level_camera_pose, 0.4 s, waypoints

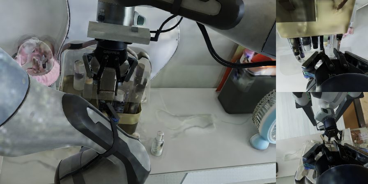R 13 486 534, 4 92 -39, -100 1 -6, 41. L -32 547 563, -24 -7 97, -97 -3 -24, 42. Camera 751, 13 66 74, 98 -19 0
R503621383504592461400501494041 L492637391476493597403497476042

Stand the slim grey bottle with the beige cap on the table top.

R503621384503593462400500493001 L494639393477495597403495477042
